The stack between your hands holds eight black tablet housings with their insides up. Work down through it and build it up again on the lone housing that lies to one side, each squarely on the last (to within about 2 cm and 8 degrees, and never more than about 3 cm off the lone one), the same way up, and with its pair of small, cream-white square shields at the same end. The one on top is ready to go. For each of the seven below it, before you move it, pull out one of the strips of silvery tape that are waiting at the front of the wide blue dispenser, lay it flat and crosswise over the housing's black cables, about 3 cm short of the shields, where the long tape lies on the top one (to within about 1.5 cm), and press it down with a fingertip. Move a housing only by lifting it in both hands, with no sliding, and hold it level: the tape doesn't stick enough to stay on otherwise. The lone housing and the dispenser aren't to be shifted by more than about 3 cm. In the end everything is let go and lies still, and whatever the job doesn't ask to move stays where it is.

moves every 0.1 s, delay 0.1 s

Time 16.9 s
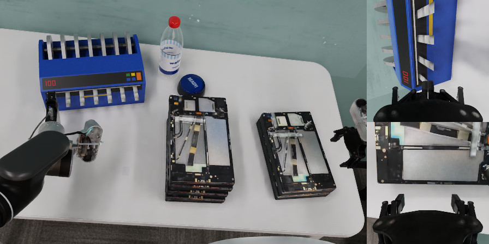C558 R632714366480598497513500401069e666617297 L442712389483549585490413548001e426639269

L505501467
L511500460499502499500
L516497457499504499500
L528487469498512500500
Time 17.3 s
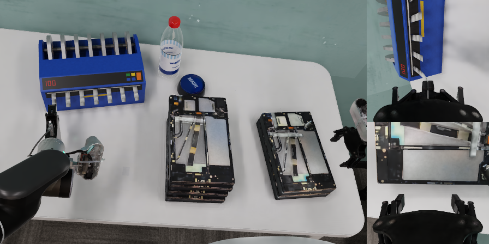C558 R632714366480598497513500401069e666617297 L445711377484549586491413548001e423634263

L539479481498520501500
L546464497499527501500
L552459505498532501500
L552452511500533501500
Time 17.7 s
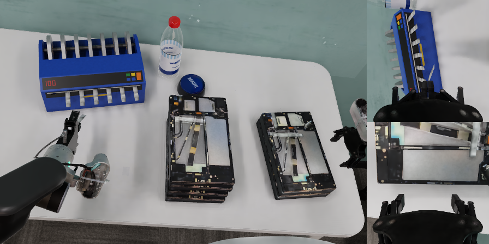C558 R632714366480598497513500401069e666617297 L463701371513553584509415552001e421626257

L551452512501533501500
L549457512501533502500
L550462512500532502500
L549475510500532501500
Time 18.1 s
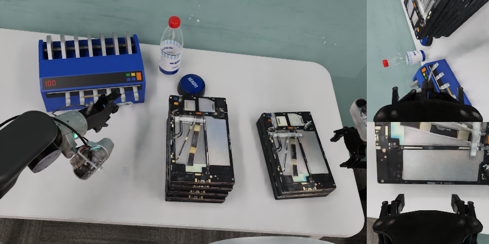C558 R632714366480598497513500401069e666617297 L486685374552555566535416542001e421625262

L548485508501532500500e517527545
L547496504499532501500e525528550
L548501503499532500500
L545502504499529500500
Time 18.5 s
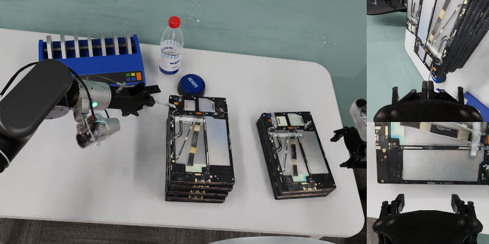C558 R632714366480598497513500401069e666617297 L508681375576557532553418520001e429634280

L540502504499526501500
L528501503499518500500
L518500503499510500500
L505502502500505501500
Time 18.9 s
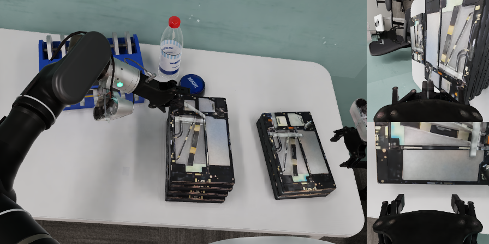C558 R632714366480598497513500401069e666617297 L523682376582557504557418503001e442637299

hold
L498501501
hold
hold
